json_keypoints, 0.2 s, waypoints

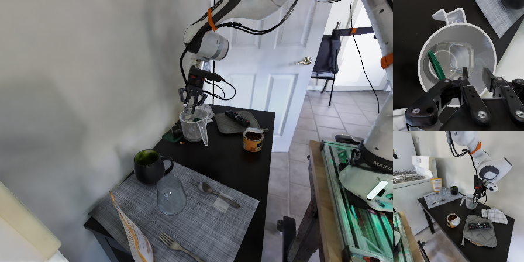R 652 -121 136, 6 48 -88, 74 56 36, 25. Camera 315 571 530, 34 -76 -55, -92 -38 -4
{"arm": {"points": [645.2, -178.0, 240.7, 635.7, -133.3, 127.5, 669.3, -108.0, 143.6]}}

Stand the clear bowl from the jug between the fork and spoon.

{"arm": {"points": [639.7, -156.6, 216.2, 630.0, -112.1, 102.8, 663.4, -86.0, 119.4]}}
